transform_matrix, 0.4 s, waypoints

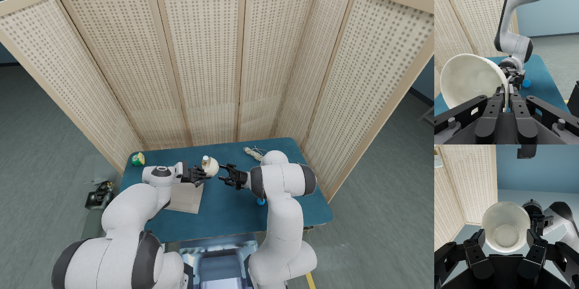R 460 -67 260, 19 91 37, -98 20 1, 66. L 420 6 297, 8 -93 -36, -99 -5 -10, 5. Camera -50 -19 1123, 64 -4 -77, -10 -100 -3
right matrix: 0.060 -0.980 0.190 0.460 0.365 0.199 0.910 -0.067 -0.929 0.015 0.369 0.260; gripper: 0.066
left matrix: -0.080 -0.993 0.082 0.420 -0.367 -0.047 -0.929 0.006 0.927 -0.104 -0.361 0.297; gripper: 0.005

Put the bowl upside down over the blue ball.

right matrix: 0.076 -0.978 0.196 0.465 0.350 0.210 0.913 -0.054 -0.934 -0.001 0.358 0.275
left matrix: -0.082 -0.993 0.080 0.420 -0.360 -0.046 -0.932 0.006 0.929 -0.105 -0.354 0.295; gripper: 0.000
